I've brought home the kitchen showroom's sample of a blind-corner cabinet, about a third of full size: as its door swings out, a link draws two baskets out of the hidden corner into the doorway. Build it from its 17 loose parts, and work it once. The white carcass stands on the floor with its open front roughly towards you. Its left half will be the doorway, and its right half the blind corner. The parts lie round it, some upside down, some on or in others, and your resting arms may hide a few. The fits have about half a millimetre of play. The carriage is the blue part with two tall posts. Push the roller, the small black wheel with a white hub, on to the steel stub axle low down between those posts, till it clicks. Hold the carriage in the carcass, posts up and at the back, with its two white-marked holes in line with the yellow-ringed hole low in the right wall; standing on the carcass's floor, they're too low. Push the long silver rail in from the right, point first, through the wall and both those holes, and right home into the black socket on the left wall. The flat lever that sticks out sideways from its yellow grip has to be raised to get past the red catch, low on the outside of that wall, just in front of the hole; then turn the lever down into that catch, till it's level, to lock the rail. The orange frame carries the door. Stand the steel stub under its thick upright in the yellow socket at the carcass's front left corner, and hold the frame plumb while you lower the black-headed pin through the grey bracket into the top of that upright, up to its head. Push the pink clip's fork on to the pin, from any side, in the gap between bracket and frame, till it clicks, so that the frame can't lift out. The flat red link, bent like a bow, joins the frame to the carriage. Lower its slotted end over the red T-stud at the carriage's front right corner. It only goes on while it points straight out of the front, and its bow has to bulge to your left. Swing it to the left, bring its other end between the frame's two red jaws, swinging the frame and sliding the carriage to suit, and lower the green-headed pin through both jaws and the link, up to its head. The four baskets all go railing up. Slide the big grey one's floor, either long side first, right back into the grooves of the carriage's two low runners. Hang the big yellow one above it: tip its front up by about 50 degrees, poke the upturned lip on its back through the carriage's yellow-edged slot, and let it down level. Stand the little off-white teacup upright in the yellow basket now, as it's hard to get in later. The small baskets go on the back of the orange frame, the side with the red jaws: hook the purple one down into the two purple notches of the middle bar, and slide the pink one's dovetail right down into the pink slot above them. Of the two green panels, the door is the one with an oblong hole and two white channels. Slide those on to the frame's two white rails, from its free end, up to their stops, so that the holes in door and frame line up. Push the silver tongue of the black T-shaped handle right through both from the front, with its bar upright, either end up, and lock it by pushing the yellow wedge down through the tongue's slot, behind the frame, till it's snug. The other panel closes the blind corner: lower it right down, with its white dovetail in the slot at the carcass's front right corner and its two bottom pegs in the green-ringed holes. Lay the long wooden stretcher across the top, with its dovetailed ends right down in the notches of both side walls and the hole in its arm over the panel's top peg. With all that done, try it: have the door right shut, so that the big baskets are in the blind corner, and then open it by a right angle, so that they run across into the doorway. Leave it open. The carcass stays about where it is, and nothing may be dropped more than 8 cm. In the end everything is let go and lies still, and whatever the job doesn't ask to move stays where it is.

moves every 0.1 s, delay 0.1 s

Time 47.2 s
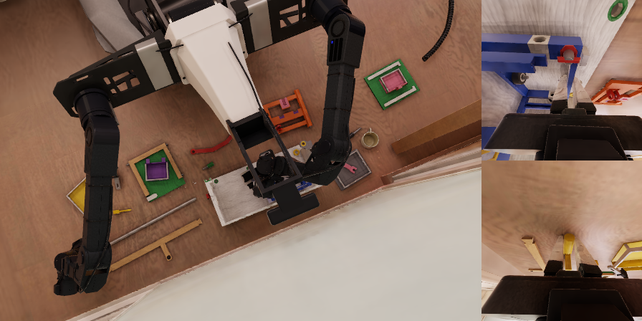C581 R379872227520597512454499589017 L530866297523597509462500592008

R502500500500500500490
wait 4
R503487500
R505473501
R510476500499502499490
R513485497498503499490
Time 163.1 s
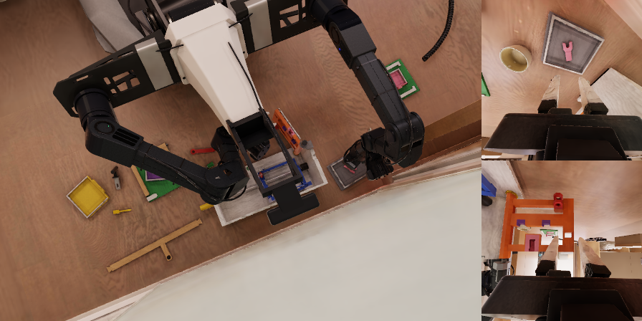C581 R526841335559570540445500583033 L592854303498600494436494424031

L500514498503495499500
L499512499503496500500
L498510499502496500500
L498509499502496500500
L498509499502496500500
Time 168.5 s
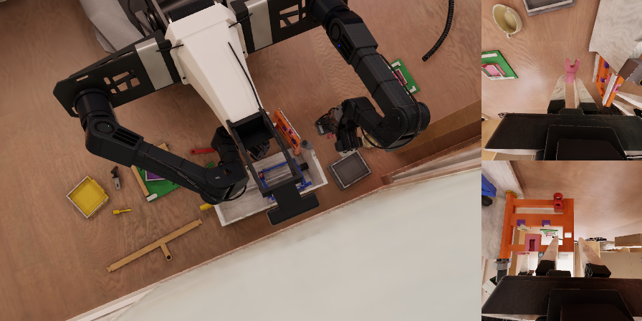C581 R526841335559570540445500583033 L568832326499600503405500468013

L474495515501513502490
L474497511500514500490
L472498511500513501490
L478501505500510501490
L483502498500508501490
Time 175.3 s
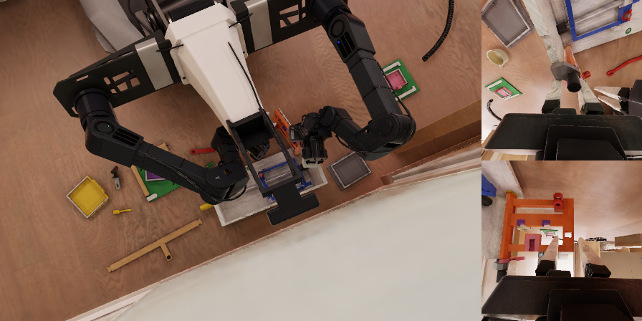C581 R526841335559570540445500583033 L549831315501600497400501498024

L499477511504503501500
L501476512504503501500
L500484511503503501500
L501493511503503500500
L500498513504503500500
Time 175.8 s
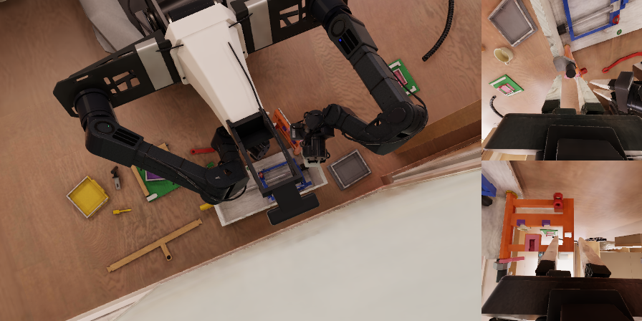C581 R526841335559570540445500583033 L549823314500600496400500497024

L500500515505503500500
L500501515505504500500
L500501514504504500500
L500501511503503500500
L500500507
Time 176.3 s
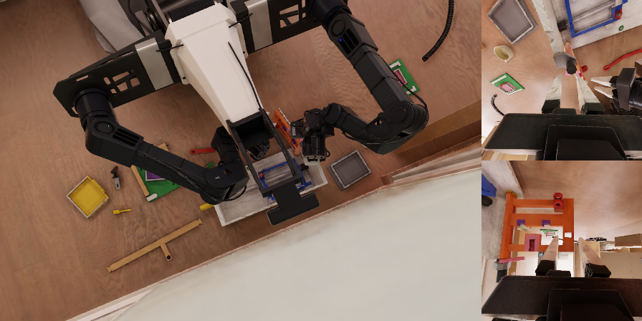C581 R526841335559570540445500583033 L549822317500600499400500499024

L500500503
L500500502
hold
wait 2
R492496488500500503500 L494500506501495500500
R483491476500500506500 L487500511502490500500
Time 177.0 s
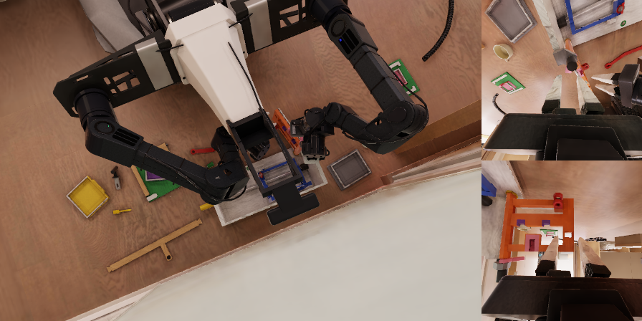C581 R525841335559570540444499583033 L549822318500600500400500499024

R480487467500501508500 L482500515502488500500
R488491473499502505500 L487500510502493501500
R487489475499502505500 L487502505501493501500
R481486476499501507500 L485504500501489500500
R476483472498501509500 L481505499501488500500
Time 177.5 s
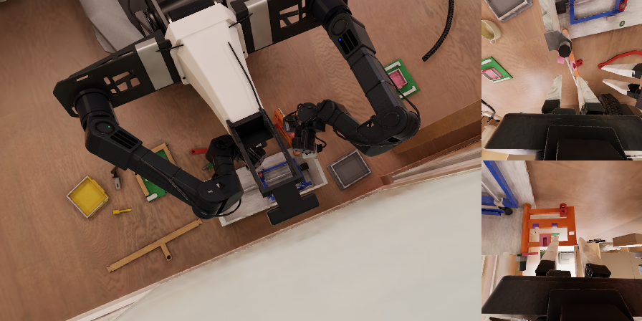C581 R517836325551576540445494583033 L543823323500600503402501481024

R487487477498502505500 L486504498500493500500
R486486478499502504500 L486505498500493500500
R480486476499502506500 L484507496500489500500
R474483472498502508500 L481509494500487500500
R485487478498502505500 L486507497501492500500
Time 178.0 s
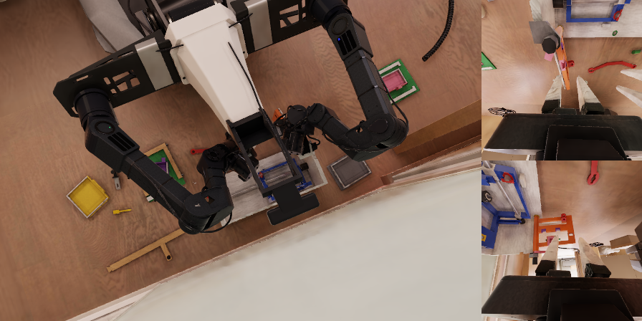C581 R506828313542583537448489585033 L535825321500600503408501461024

R484489479499502504500 L486507497501493499500
R478491477499502506500 L485508495500489499500
R472490472498502508500 L481510493500488500500
R483491479498502504500 L487507496500493500500
R482493479498503503500 L486507496500492500500
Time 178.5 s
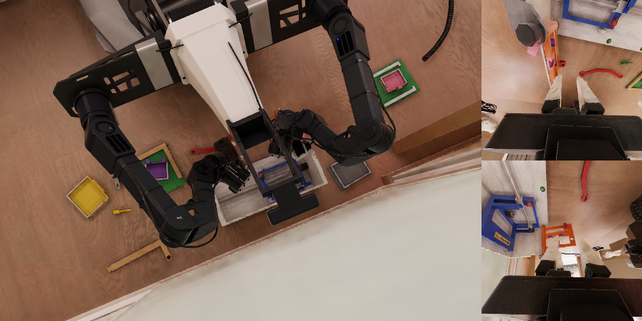C581 R498824305535587534450486586033 L530829320500600504414502449024

R476495477499503505500 L484508495500488499500
R470495472499503507500 L481510494500487499500
R481496479499502504500 L486507497500493500500
R481496480499502503500 L487508498501493500500
R476496478499503504500 L485508496500489499500
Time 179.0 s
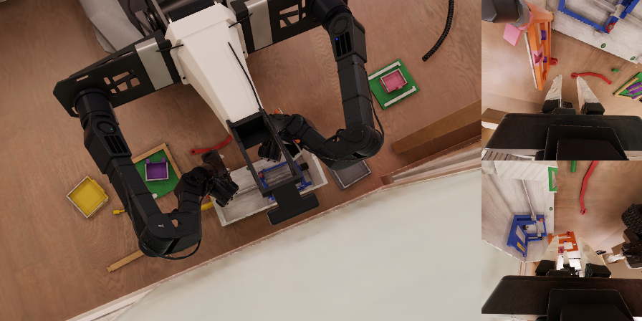C581 R487822295529590532455484588033 L524832318500600505425504434024

R469496473498503506500 L481510495500487499500
R480496480498502504500 L486507498500493500500
R480499480498502504500 L487507499500493500500
R475502478498502505500 L485508498500489500500
R468503473498503507500 L482509497500487500500
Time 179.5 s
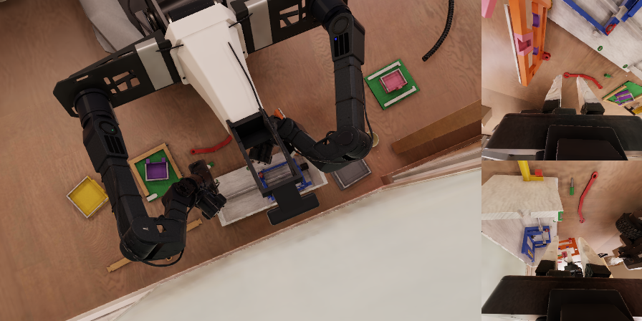C581 R477822286524593529459482589033 L518836317500600505436504423024

R480501482499502504500 L488506498500492500500
R484510483498502504500 L488507499500492499500
R484520482499502505500 L486508498500489499505
R479527478499503507500 L482510498500488499505
R486520487499502505500 L488506499500492500500
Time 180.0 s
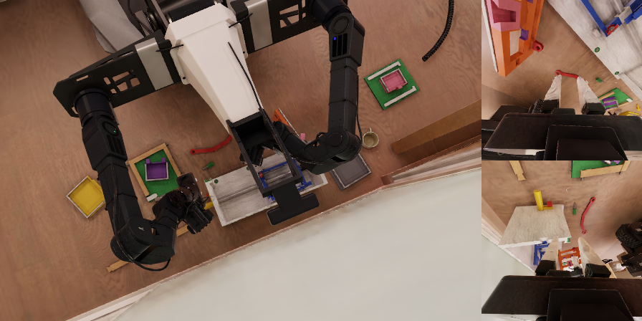C581 R467826276517595526464481591033 L512839316501600505452505413027

R488522489500502505500 L488507499500492500500
R488528488500501505500 L486508498500489500500
R485535483499502507500 L483509498500488499500
R489525491500501505500 L488506500500492500500
R495512498 L484508499500489500500
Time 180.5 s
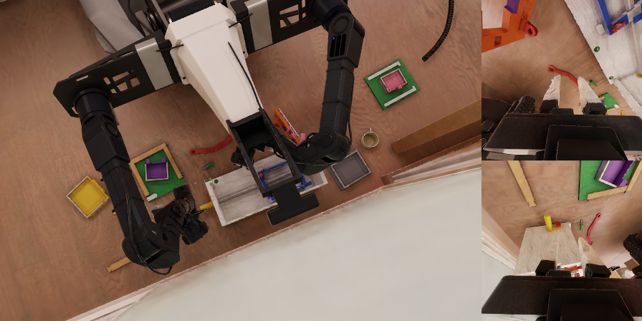C581 R461838269510597524469480593033 L506843316501600506467506406028

R498504502 L480512497500483499500
R499501501 L475515497500481499500
L474515500500482499500
L474515501500482499500
L474515501500481500500
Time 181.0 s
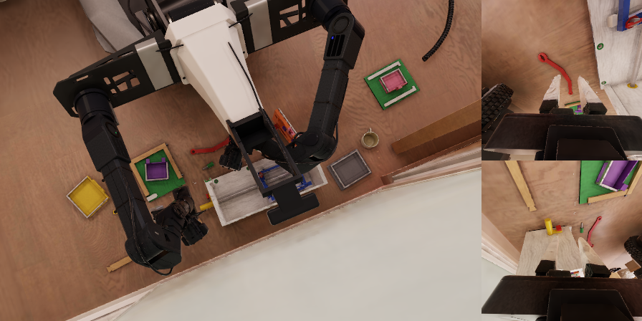C581 R460839269509597524469479593033 L497848315500600506497506400028

L474514502499481500500
L473512502499481499500
L471512503498481499500
L472512504498483500500
L481509505499490500500
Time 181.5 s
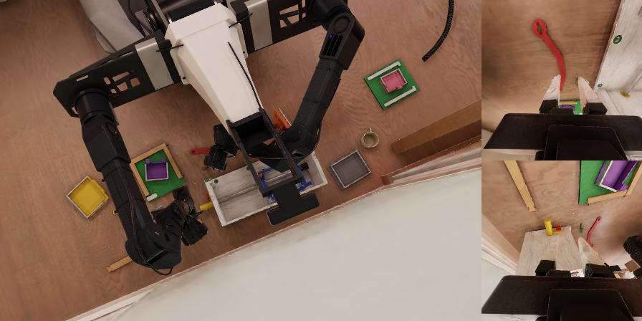C581 R460839269509596525469479593033 L486854314500600503531503405028

L488511504499493500500
L491513501499493499500
L493514500499492499500
L494512501499494500500
L495509502499496500500
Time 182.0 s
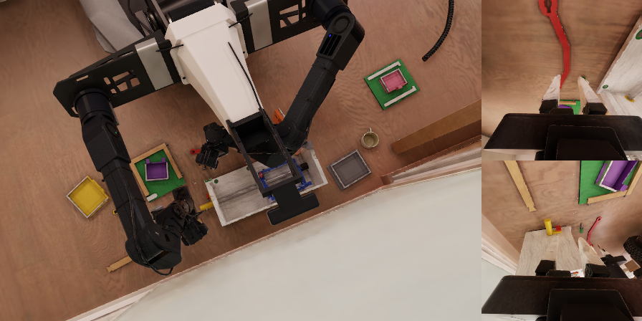C581 R460839269509596525469479593033 L479859316499600502542502409028

L497509500499495499500
L498509499499495499500
L498509498500495500500
L498509499500495500500
L499506498499496500500
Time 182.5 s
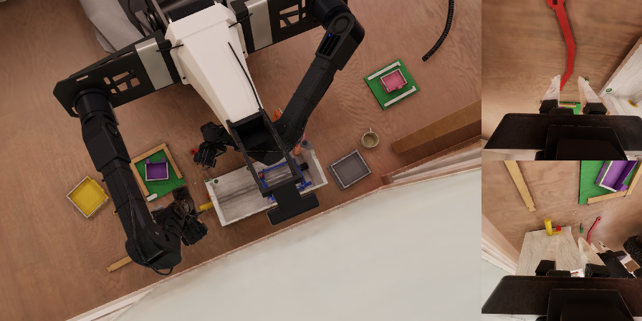C581 R460839269509596525469479593033 L478862316499600501547501412028

L500504499
L500502499
L501501498
L501501498
L501501498
L501501498
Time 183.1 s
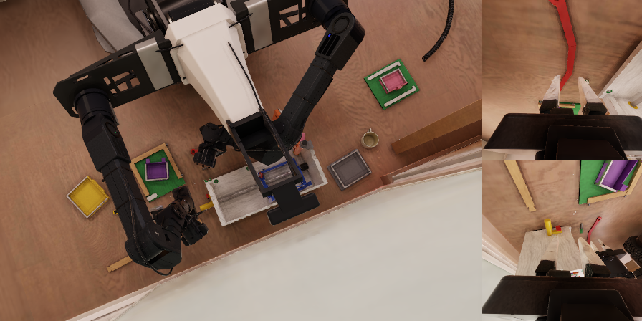C581 R460839269509596525469479593033 L477863316499600500549501413028

hold
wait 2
L500509500
L500516499500501499500
L500519500
L499516502
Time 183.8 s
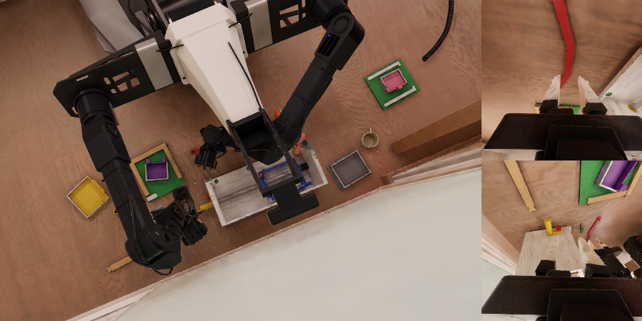C581 R460839269509596525469479593033 L478866315500600500550500413028

L498512504
L499508503
L500508503
L500507502
L500508502
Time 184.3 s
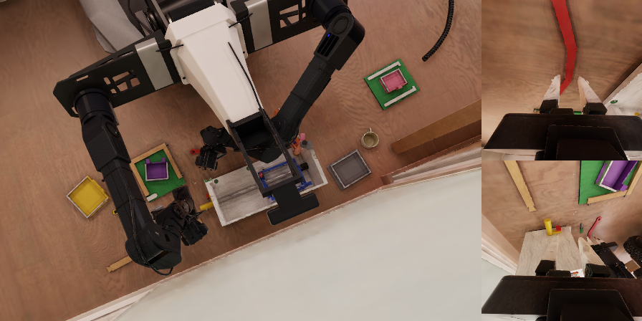C581 R460839269509596525469479593033 L477871315500600500550500413028

L500508502
L499507502
L499505502
L499502502
L500501502500501500472
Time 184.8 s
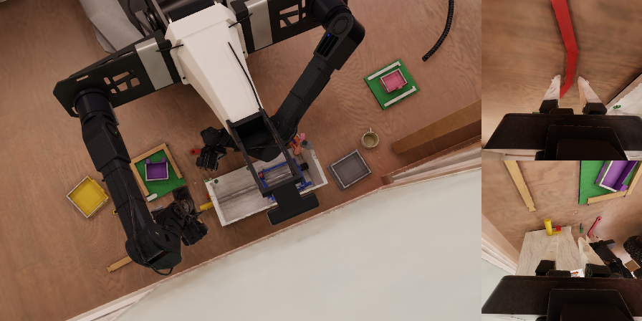C581 R460839269509596525469479593033 L477873315500600500550500413028

L500500501500501500472
L500500501500501500485
L500500501500501500488
L500500501500501500488
L500500501500501500488
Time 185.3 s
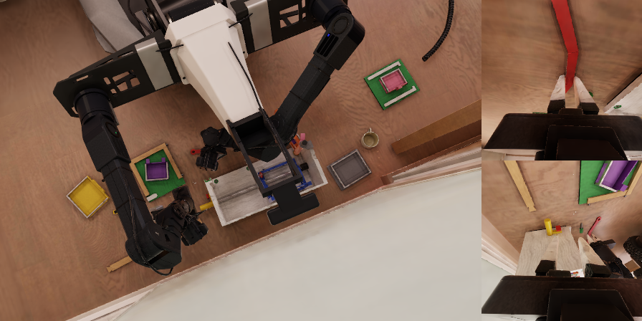C581 R460839269509596525469479593033 L477874315500600500549500413013

hold
hold
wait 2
R505494498499497494500 L499485499
R510487496497493489500 L498470498500501501490
R508487495497494491500 L498471495
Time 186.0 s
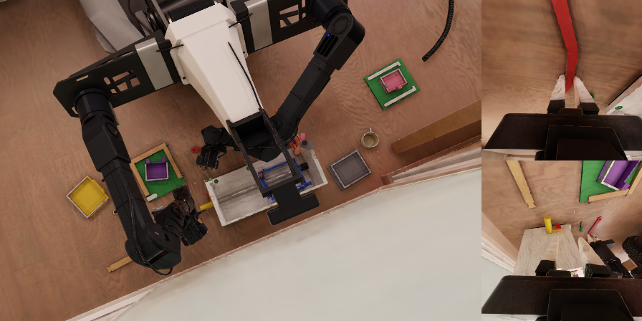C581 R461839269513596525464481591033 L478872317501600501548500412013

R508487494497495491500 L499466483499504504490
R509486495496494490500 L506466478500507505490
R508485494496494490500 L510465475501509505490
R510484495496493489500 L510464470499510508490
R511483494495493487500 L510464468498511511490
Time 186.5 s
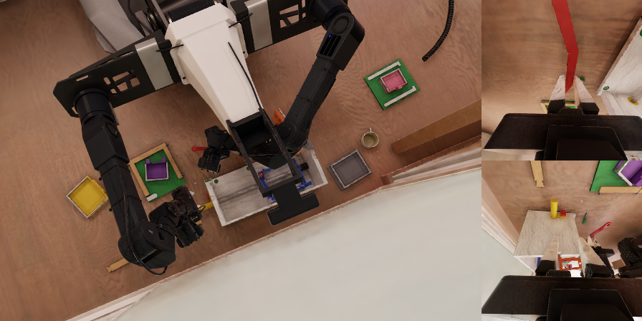C581 R466833268526594523451492587033 L480859312495600503537505407013

R508486495496495490500 L509473474498507508490
R508486495496494490500 L510477473496506508490
R512484495495492487500 L511478475495510511490
R515483495494491484500 L511477477494511512490
R515484496494491484500 L510475474493510512490
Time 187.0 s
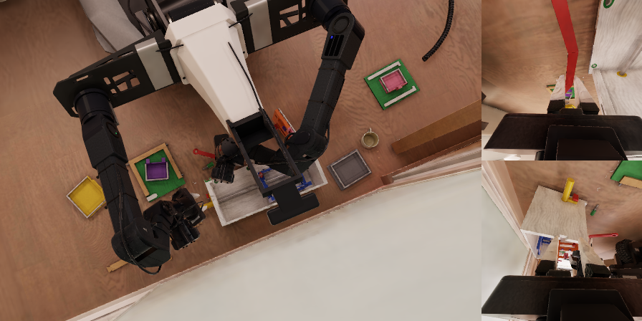C581 R471826266543588522440510580033 L482847303477597502516505401013

R515486498494491485500 L510476474492509513490
R516487499494491485500 L510477477491509513490
R516488499495491485500 L511478480491508512490
R516488500495492485500 L511478482491508512490
R516489500494492485500 L511478483490508513490
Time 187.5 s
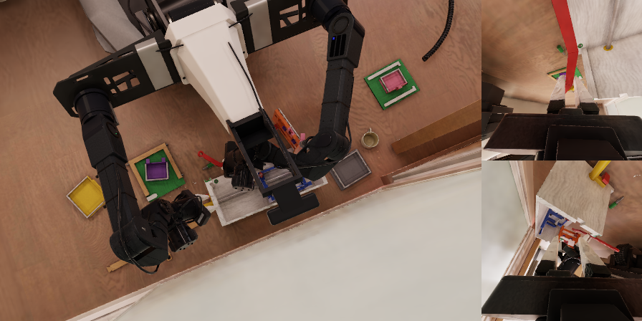C581 R479819266562575523434534567033 L485838295456590496496493400013

R517490501494491484500 L512478484489508513490
R516491503495491484500 L512479486489508512490
R515491503495492485500 L512479487489507512490
R515491503494493485500 L512479488489507512490
R515491503494492484500 L513479490488507512490
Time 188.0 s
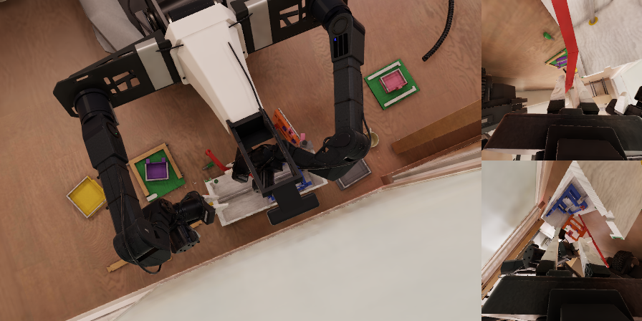C581 R487814266577558527438558552033 L488828291435576490483473405013

R515491504494492484500 L512479491487506512490
R515492504494493484500 L512479492487506511490
R515491504494493484500 L512479493488506511490
R515492505495493484500 L512479494487505512490
R515491505494493484500 L513479495486505512490
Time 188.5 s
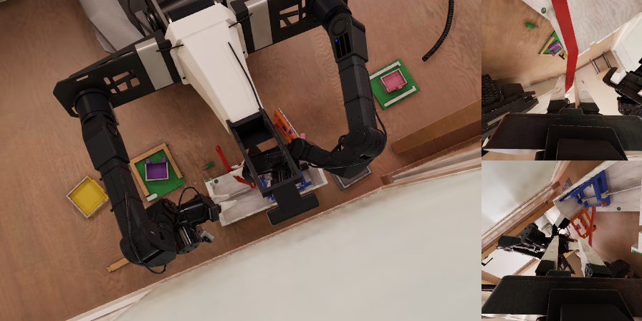C581 R495808268587536533453581536033 L493817288418555485480447418013

R515491505494493484500 L513480497487505511490
R515491504494494483500 L512480497487504511490
R516491503494494483500 L512480496486504511490
R517491500494494483500 L512481497486503511490
R518490497494495483500 L512482497486503511490
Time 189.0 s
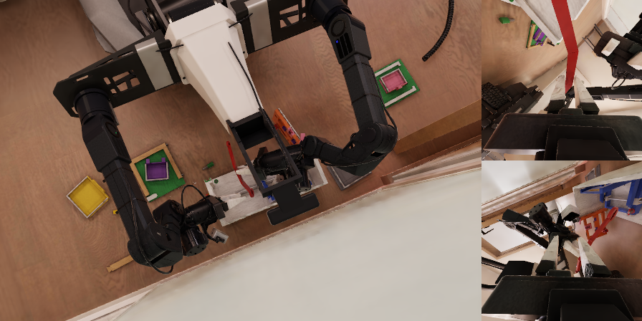C581 R502803269590514540476595522033 L497808288407532483486425435013

R512495497497497490500 L513484495485502511490
R505499499499499497500 L515486493485502510490
L516491491485501510490
L516494489485501510490
L516499487486500509490
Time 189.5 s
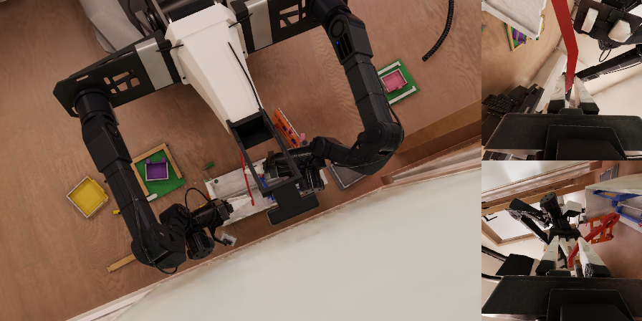C581 R505802268590508542483597518033 L503802287402510481499410456013

L513500488489500508490
L510502491492500506490
L506502495496500503490
L505502496497500503490
L505500496496500504490
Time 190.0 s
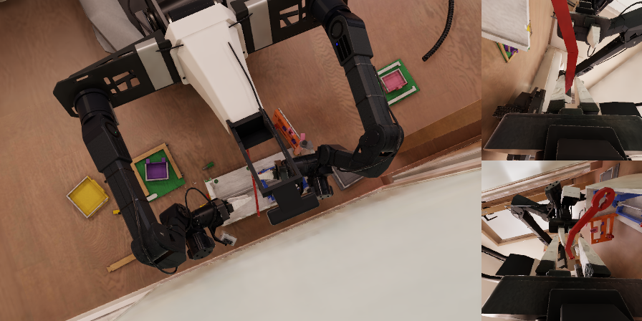C581 R505802268590507542484597518033 L508801282402496481510405472013

L506501494495499504490
L505501495495499504490
L505501495495500503490
L505501495495500503490
L503500496
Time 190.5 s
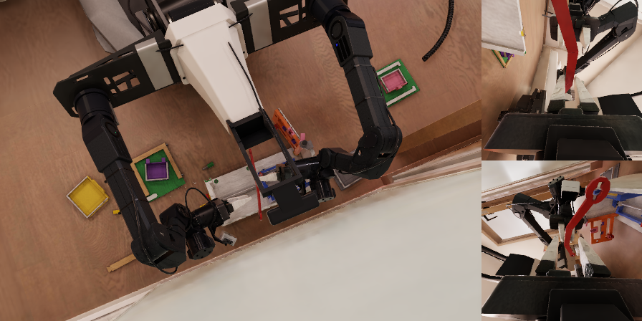C581 R505802268590507542484597518033 L511800280403488481516403481013

L501501498
hold
hold
hold
hold
hold
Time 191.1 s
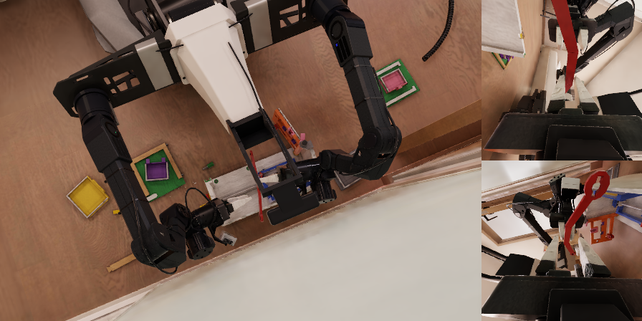C581 R505802268590507542484597518033 L511801280403487481517403481013

hold
R508502504
R514502506500500499500
R516502508
R513503506501500499500
R510503505
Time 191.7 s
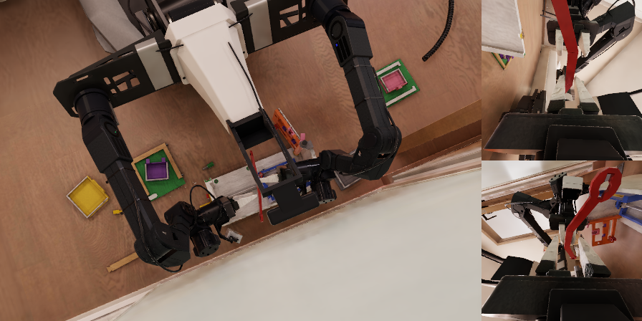C581 R509802270590506543485597518033 L511801280403487481517403481013

R506503503
R506502503
R507502503
R507501504
R507502504
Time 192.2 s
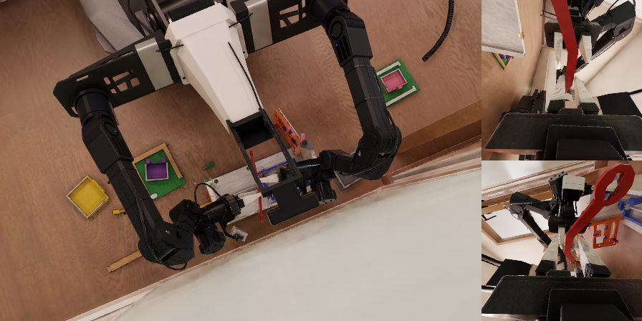C581 R513802272590505542486597518033 L511801280403487481517403481013

R505502503
R503501502
hold
R500501500501501500466
R500501500501501500466
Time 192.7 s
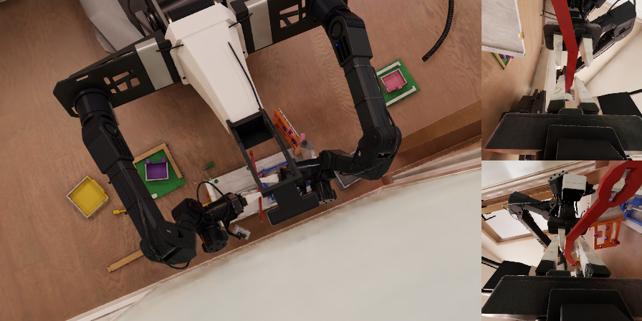C581 R514802272591505542486597518027 L511801280403487481517403481013

R500502501501500500479
R500501501500500500486
R500501501500500500486
R500501501500500500486
hold
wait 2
